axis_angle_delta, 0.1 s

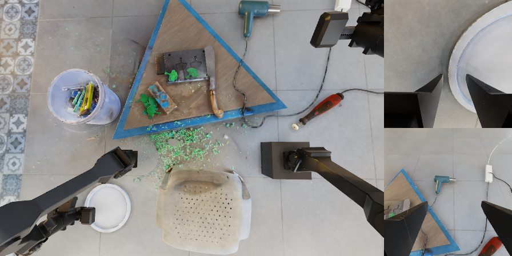R 346 -299 406, 75 3 -66, 3 -100 -1, 86. L -231 554 30, 0 0 -100, 0 -100 0, 37. Camera 56 31 797, 10 5 -99, 1 -100 -5

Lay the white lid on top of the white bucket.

right position: 0.0 0.0 0.0; rotation: -0.59 -0.66 -0.45 0.1
left position: -0.1 0.3 -1.0; rotation: 0.14 0.95 0.29 0.4; gripper: 3.8
